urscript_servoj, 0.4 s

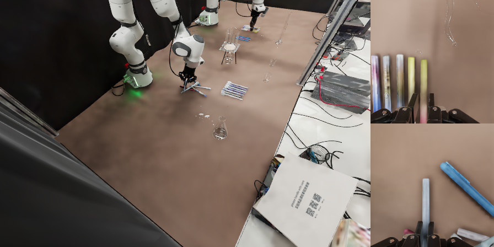R joints 10 11 13 -154 -4 148 -90, 295 -395 22, -26 -13 -96, 87 40 -29, 9. L joints -6 13 7 -152 -4 166 3, 419 550 27, 1 0 -100, 5 -100 0, 17. Camera 886 -1148 840, -38 45 -81, 82 56 -8
servoj([0.1804, 0.1896, 0.2202, -2.6883, -0.0626, 2.5793, -1.5625]) # right
rq_move(229) # right
servoj([-0.1033, 0.2273, 0.1244, -2.6539, -0.0754, 2.8902, 0.0458]) # left
rq_move(204) # left

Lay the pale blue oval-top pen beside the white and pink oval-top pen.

servoj([0.1744, 0.1409, 0.2303, -2.6917, -0.0379, 2.5350, -1.5813]) # right
rq_move(255) # right
servoj([-0.1144, 0.1675, 0.1417, -2.6654, -0.0505, 2.8363, 0.0318]) # left
